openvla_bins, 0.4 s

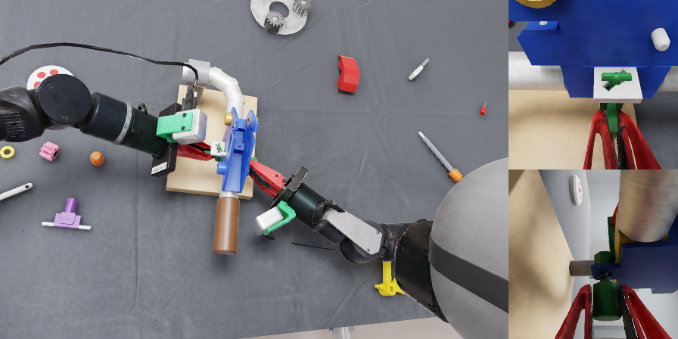R -2 -7 665, -82 -57 6, 22 -41 -89, 18. L -81 -27 635, 73 26 64, -4 94 -33, 6. Camera 700, 24 -32 -92

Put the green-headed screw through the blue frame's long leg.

127 128 126 86 122 118 0 128 128 128 128 128 128 0
